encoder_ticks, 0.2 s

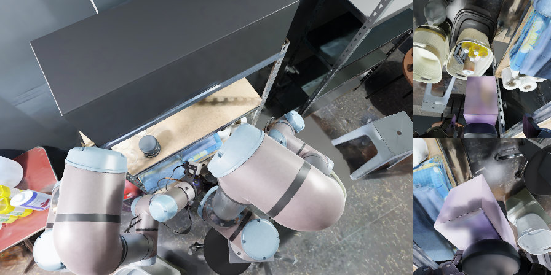R joints 50 -82 138 -111 -69 -151, 319 -275 21, -16 62 -77, -97 -25 0, 72. L joints -2 -58 144 -214 -58 -32, 253 -176 36, 51 -55 -66, 75 66 2, 88. Camera 14 -145 1057, 36 -2 -93, -5 -100 0
2612,1110,3615,782,1267,330,72,2020,1390,3687,-387,1387,1687,88

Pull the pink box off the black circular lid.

2612,1110,3615,781,1267,330,32,2027,1413,3676,-414,1380,1697,88
